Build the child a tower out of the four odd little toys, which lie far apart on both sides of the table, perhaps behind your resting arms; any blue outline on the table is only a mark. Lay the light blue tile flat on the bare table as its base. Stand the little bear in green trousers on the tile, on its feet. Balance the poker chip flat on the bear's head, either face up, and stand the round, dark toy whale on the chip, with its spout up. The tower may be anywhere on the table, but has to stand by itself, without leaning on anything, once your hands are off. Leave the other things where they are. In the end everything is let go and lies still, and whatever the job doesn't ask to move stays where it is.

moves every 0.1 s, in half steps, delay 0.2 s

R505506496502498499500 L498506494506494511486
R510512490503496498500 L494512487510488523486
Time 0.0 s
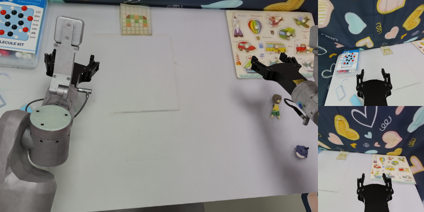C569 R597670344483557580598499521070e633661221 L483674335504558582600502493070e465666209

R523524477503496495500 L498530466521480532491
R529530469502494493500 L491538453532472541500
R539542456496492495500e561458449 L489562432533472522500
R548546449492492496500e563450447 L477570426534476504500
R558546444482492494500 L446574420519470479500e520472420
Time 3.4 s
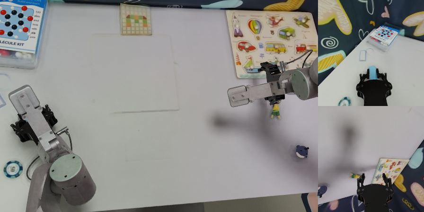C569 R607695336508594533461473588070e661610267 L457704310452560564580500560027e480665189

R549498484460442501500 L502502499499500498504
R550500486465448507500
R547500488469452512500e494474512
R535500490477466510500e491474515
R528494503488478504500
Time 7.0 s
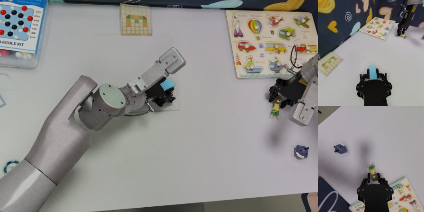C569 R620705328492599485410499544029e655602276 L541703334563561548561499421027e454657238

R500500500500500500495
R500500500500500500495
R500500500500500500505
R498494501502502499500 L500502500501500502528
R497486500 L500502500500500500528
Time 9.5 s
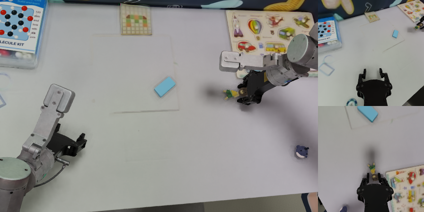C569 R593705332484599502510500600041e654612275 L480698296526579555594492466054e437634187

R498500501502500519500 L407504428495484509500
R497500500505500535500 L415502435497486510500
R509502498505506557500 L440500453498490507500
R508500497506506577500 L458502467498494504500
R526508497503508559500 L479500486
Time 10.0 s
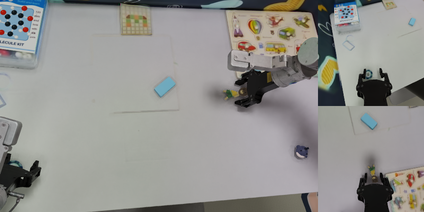C569 R590703333464593504508499600051e657613271 L458698279513583555598499479054e442621169

R525516496502506537500 L489500493
R506508495501502520495 L497498500e509510495
R508508497498502504495 Le509512495
R500500500500500500490 L501498504
R501498502500500500490
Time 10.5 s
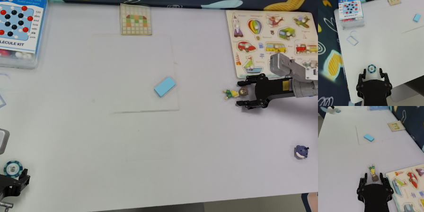C569 R592704332431572509512499599049e662618262 L454698276511583554598500480054e445618165

R500498500500500500490
R498498501500500500490
R498498501500500500490
R500498500500500500490
R500498500500500500490
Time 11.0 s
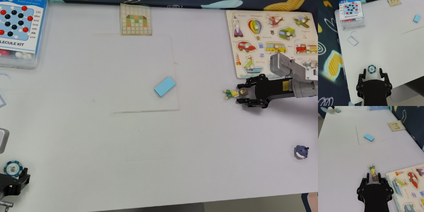C569 R592704332431572508512500599033e662618261 L454698276511583554598500480054e445619165

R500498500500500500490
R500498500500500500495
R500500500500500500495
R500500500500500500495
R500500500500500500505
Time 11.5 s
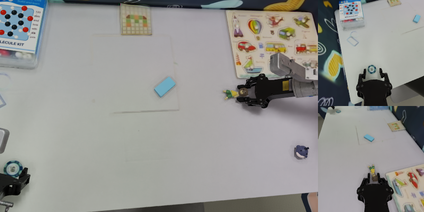C569 R592704332431572508512500599028e663618261 L454698276511583555598500480054e445619165

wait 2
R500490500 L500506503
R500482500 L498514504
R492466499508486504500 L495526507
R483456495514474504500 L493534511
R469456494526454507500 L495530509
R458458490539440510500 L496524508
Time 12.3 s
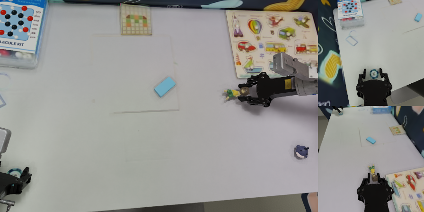C569 R591699331429571506505497600028e663617262 L454702277511583554598500480054e444621167

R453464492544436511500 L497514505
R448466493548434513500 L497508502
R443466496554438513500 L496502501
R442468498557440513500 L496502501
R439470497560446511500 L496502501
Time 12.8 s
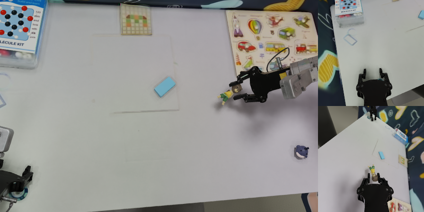C569 R581689328425565490454458579028e659617267 L454706278512583554598499480054e443623169

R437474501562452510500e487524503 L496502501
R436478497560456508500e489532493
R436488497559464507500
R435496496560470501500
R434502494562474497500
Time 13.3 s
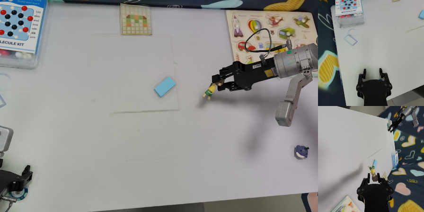C569 R567683329425566494434427516028e656621269 L454706278511583555598500480054e443623169

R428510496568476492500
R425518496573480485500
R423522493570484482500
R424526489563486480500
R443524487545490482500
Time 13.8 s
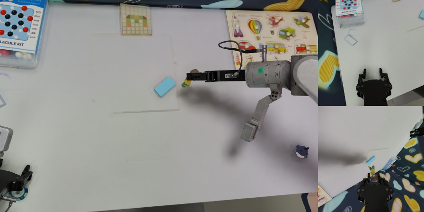C569 R552686333432569525428445457028e654628265 L454706279511583555598500480054e443623169

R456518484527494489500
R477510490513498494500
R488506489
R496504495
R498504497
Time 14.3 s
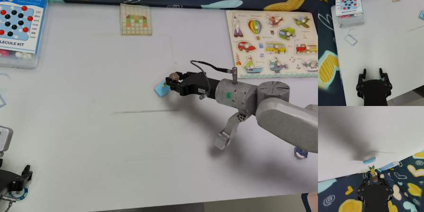C569 R542690332439566543426470440028e650633266 L454706279511583555598500480054e443623169

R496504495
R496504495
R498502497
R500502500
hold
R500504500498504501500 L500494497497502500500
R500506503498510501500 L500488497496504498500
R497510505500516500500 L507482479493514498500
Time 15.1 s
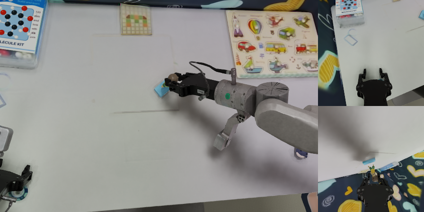C569 R542690332439566543425470440028e650634265 L453706278511583554598500480054e442622169

R494510505500520500500 L514478463488524497500
R492510499498516501500 L517492448490520503500
R490508497498512501500 L518504442493514508500
R494504499498506501500 L519512457495506504500e530498471
R496504498 L511512481498500504500e528520480
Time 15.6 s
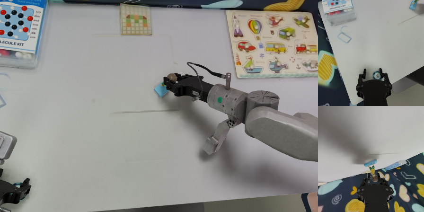C569 R542693333446567552417471452028e647637265 L455704270517587546595498468054e441615168

L509506498
L508500504
L506500501
Le508508497
Le508508497
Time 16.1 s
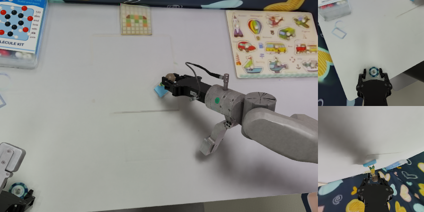C569 R541693333446566552417470453028e646638264 L457706266515588544594500467054e444616165

hold
hold
hold
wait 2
R502500499500500500534 L503500498500502500494
R502500499500500500534 L503498498500502500494
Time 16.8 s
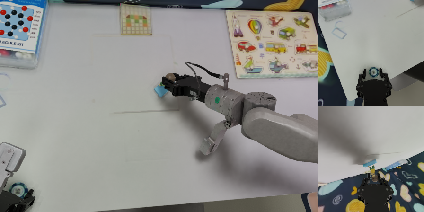C569 R541693333446566552417470453028e646638264 L457706266515588545594500467054e445617164

R500498500501500502524 L502498499500500500488
R500496500503500500507 L500498500500500500488
R505490493 L500500500500500500488e513514494
R508484488 L500500500500500500489e515516493
R521476481497506502500 L500498503500498500492
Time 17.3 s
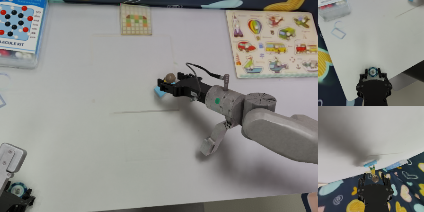C569 R541694333447566552417470453061e647638264 L457706266516588544594500466040e445617164

R533468477495510504500 L500498500500500500493
R541474475486530511500 L504494505500502500494
R551484474477548516500 L507488509500502500504
R554494472469562522500 L524476530502504499500e496524514
R558500474466572527500 L540468547503508495500e486534527
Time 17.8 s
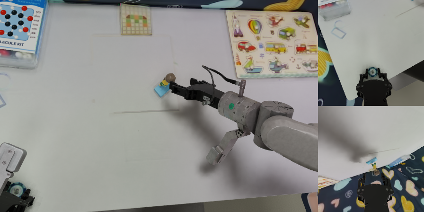C569 R549688328452568555412462471061e652637259 L457706266515589544594500466038e446619165

R560504473465574530500 L566468570505514493500
R563506473467574532500 L583474582505518493500
R570506472466574535500 L596472592508524491500
R573506470466574537500 L599472592510526490500
R582506471467572539500 L596474592511528491500
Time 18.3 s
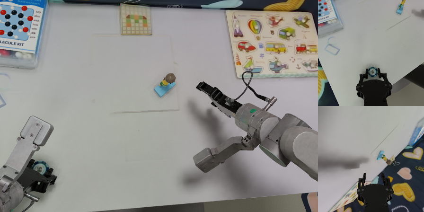C569 R565688323472576558430442542061e655642247 L471700280524587543590497457038e440628176

R587508469468570541500 L596474592511530491500e459524628
R601508466468570543500 L595470590512532493500e466516634
R607510461469568545500 L592468590513534494500
R619512454472568545500e528464368 L598462591512536496500
R626516443472566548500e504466348 L599460592513538497500
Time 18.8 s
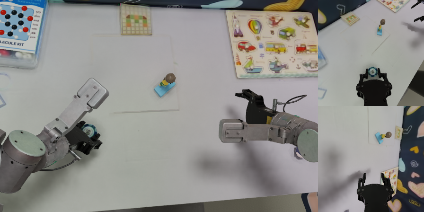C569 R586689316474583550498448585061e660641228 L496695300541581541576494435038e432636206

R636522433477562549500 L601456591511540501500
R636524427483560552500 L600456589511540504500
R635528423484556551500 L593456584509538505500
R631524426489552547500 L587458577505534506500
R597518445493538536500 L563466557504526505500
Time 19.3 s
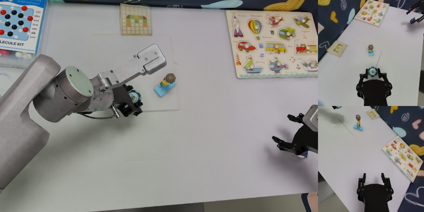C569 R616689303461576552561479576061e655636193 L520688321553579530549499413038e437641238

R568514461496524524500 L544474542504518505500e526470568
R532506482499512511500 L519488521502508503500
R515504493 L511490507
Re504494499 L503496500
L503496500
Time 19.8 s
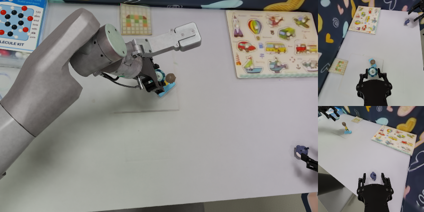C569 R634692294456568559580500560061e644635178 L532683331555581523534503406038e445637257

L504496499
L504496499
L503496500
hold
hold
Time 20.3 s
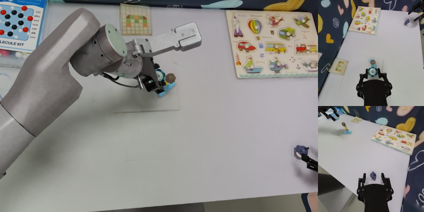C569 R634692294456568559580500560061e644635178 L532683331555580523534503406038e445637257

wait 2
R498506501500500500495 L505500503
R497512502503502500495 L511502504
R495524504505504503500 L522504508
R494534505505506506500 L528506513
R495540507505506506500 L532506515
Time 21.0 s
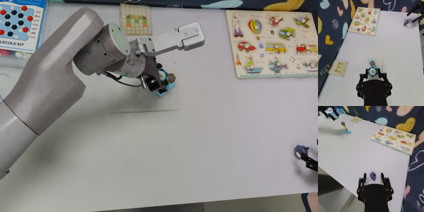C569 R634693294457567560581499559057e644635178 L534683331555580522534503406038e446637258

R495538507508506507500 L532506515
R497528505507504505495 L526506513
R497522502504504505495 L517508509
R498510504501502502490 L507508505
R498506501500500500490 L502508503
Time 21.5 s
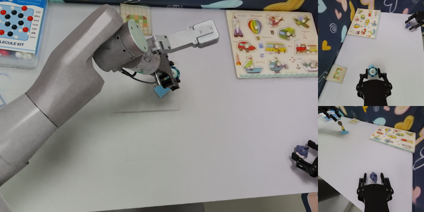C569 R633701295457562566583499556054e640639179 L541684334555580522534503406038e452639262

R498500501500500500490 L500506503
R498500501500500500490 L500506500e495492504
R498500501500500500490 L500504500e495492504
R498500501501500502490 L497502502
R498500501501500502490
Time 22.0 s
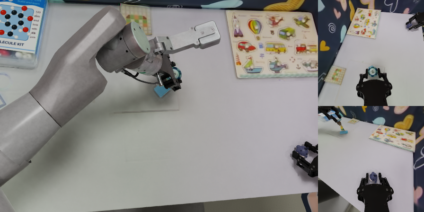C569 R633702295457562566583499555039e639640179 L542686335555580522534503406038e453639263

R500502500500500500490
R499502498500500500490
R499500498500500500490
R499500498500500500495
R500500500500500500495
